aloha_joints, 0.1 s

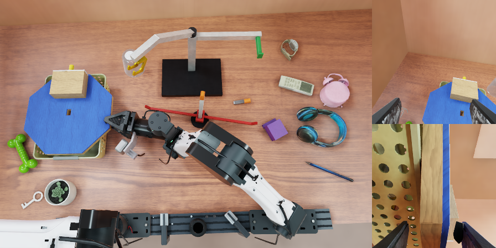R joints 53 144 77 67 -26 -89, 313 277 92, 20 98 0, 0 0 100, 45. L joints 85 74 94 -67 68 44, 174 486 428, 94 19 -28, 20 -98 2, 59. Camera 33 31 895, 32 0 -95, -2 -100 -1
[1.487, 1.284, 1.634, -1.174, 1.180, 0.762, 0.63, 0.929, 2.505, 1.339, 1.176, -0.453, -1.559, 0.48]

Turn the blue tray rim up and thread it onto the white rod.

[1.487, 1.284, 1.634, -1.174, 1.180, 0.762, 0.64, 0.937, 2.526, 1.384, 1.154, -0.440, -1.557, 0.49]
